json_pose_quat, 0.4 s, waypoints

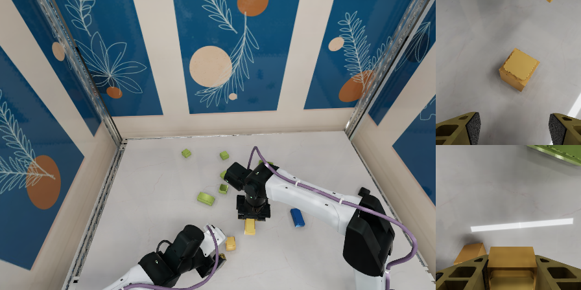R 272 -20 95, 3 3 -100, -11 -99 -3, 30. L 184 100 64, 41 -56 -72, -79 -61 2, 55. Camera -56 76 814, 68 0 -74, -2 -100 -3
{"right": {"position": [0.272, -0.020, 0.095], "rotation": [0.015, -0.998, 0.056, -0.016], "gripper": 0.030}, "left": {"position": [0.184, 0.100, 0.064], "rotation": [0.174, 0.835, -0.403, 0.331], "gripper": 0.055}}

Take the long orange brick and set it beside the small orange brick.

{"right": {"position": [0.278, -0.022, 0.097], "rotation": [0.001, -0.985, 0.170, -0.001], "gripper": 0.000}, "left": {"position": [0.212, 0.063, 0.087], "rotation": [0.147, 0.842, -0.310, 0.416], "gripper": 0.056}}
